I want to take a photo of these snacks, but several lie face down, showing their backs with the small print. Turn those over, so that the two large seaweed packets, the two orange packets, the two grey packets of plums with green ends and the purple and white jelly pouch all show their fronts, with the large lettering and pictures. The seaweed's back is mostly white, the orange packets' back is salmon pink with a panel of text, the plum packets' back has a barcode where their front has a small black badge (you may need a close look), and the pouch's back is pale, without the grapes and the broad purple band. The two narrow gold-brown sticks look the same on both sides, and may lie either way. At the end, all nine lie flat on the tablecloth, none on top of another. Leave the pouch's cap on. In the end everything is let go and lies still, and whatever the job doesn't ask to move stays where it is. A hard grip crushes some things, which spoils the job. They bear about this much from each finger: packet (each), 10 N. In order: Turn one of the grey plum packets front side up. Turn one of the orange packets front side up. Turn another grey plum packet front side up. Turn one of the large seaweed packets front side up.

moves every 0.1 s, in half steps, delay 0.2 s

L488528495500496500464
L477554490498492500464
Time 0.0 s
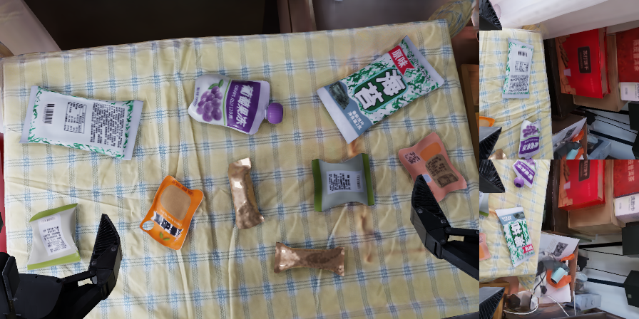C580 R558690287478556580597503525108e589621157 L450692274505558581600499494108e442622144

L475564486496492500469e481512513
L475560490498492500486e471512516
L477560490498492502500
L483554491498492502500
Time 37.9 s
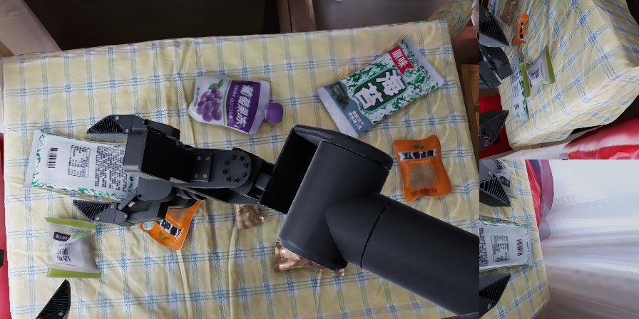C580 R448722289415550513515501599084e570652239 L440712257530569566409500541079e449626146

R482498503500502502500
R486498505
R492498501e497496514
R496498504e501494514
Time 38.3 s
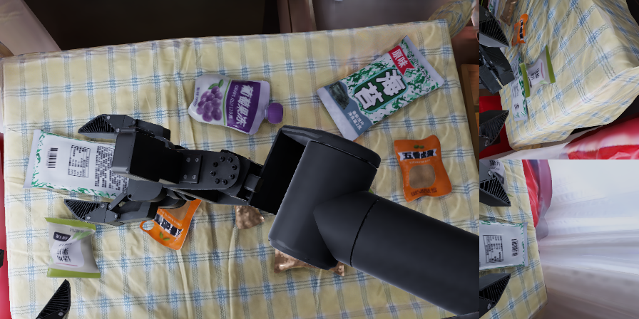C580 R445722290415550514516500599084e567651241 L440712257530569566409500541079e449626146

R500498504
R502498504
R502498504
hold
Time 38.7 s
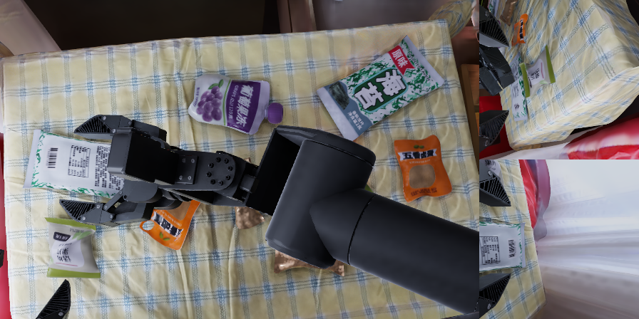C580 R444722290414550514516500599084e567651242 L440712257530569566409500541079e449626146

hold
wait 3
R500512500
R500522500
R498526498
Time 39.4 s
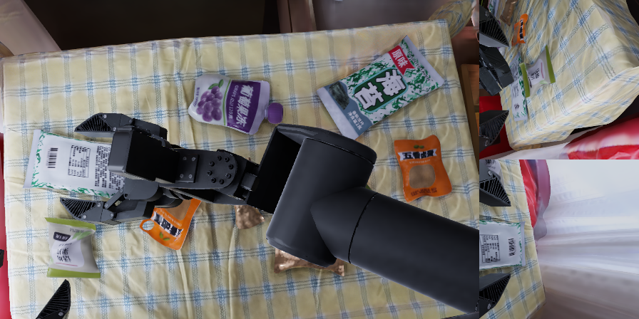C580 R444722290414550514517500599084e566650243 L440712257530569566409500541079e449626146

R496518500
R496516500
R498508500e495494516
R498508498e497494516
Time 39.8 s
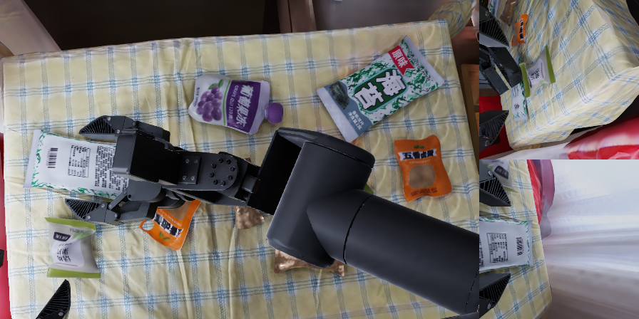C580 R444727291414550514517500599084e564650243 L440712257530569566409500541079e449626146

R500512500
R500516500
R496508498500500500495
R496502498500500500495
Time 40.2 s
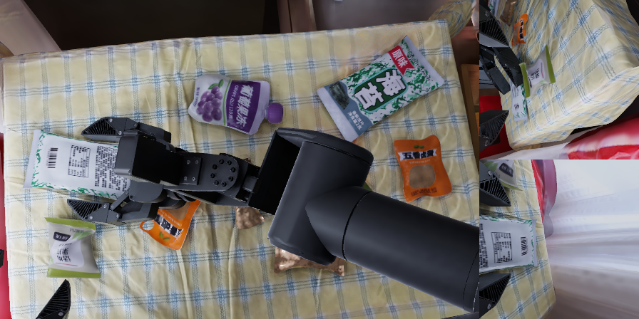C580 R444729291415550514517500599084e563650245 L440712257530569566409500541079e449626146

R498500498500498500495
R496500498500498500495e499496508
R496500500500500500495
R498500500502500500495
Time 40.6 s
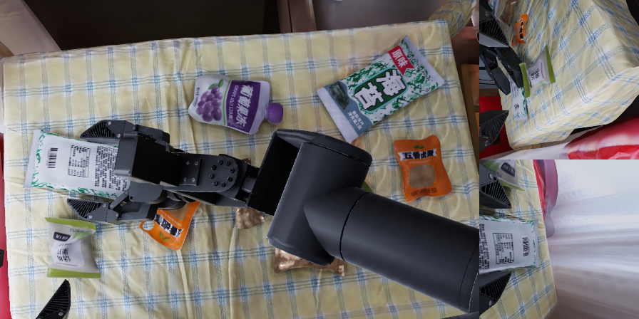C580 R444730290415550514516500599079e562649245 L440712257530569566409500541079e449626146

R500500500500500500495
R500500498500500500495
hold
hold
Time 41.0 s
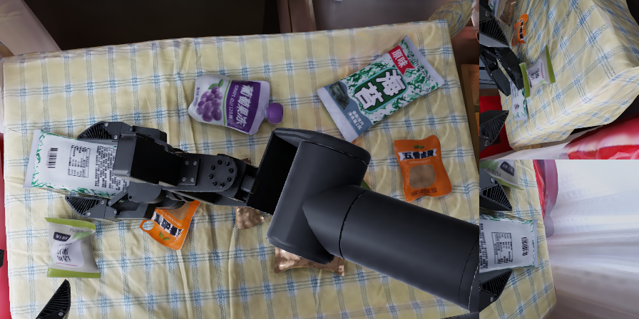C580 R444730291415550514516500599074e561649245 L440712257530569566409500541079e449626146

hold
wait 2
R502500502500500500495
R500500502500500500495
hold
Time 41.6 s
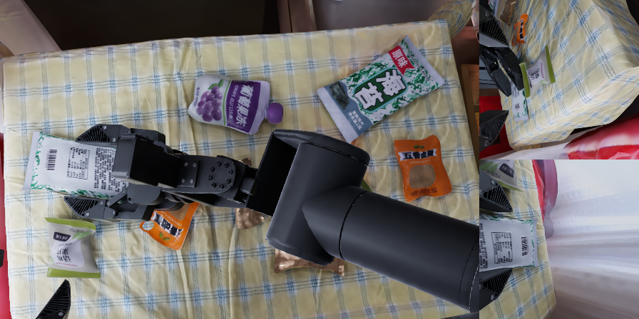C580 R444730290414550514516500599071e562649245 L440712257530569566409500541079e449626146

R500500500500500500508
hold
hold
hold
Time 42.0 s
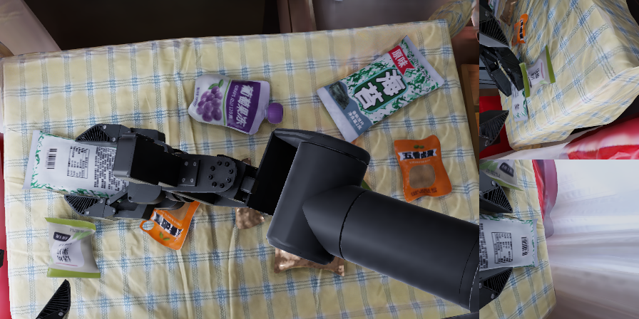C580 R444730290414550514516500599070e562649246 L440712257530569566409500541079e449626146

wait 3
R500494500
R500486500
R500464500
R500446500
R490424525504500496500
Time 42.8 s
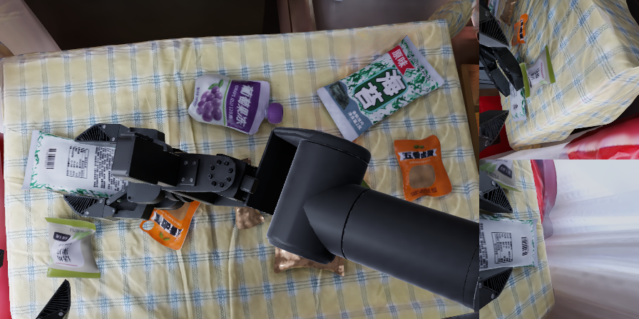C580 R444728290415550514516500599070e563649246 L440712257530569566409500541079e449626146

R483412551507502490500
R476396567510502493500
R476398565510500493500
R487438541539478484500e502462562
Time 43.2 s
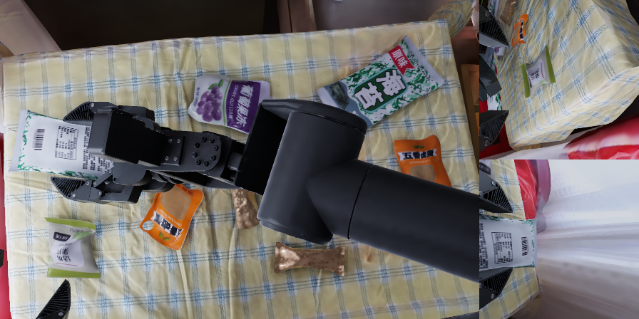C580 R442714295418555516517497599070e568647251 L440712257530569566409500541079e449626146

R491470519569456480500e508456565
R500500500580446475500
R504504496578444475500
R504502500576442473500
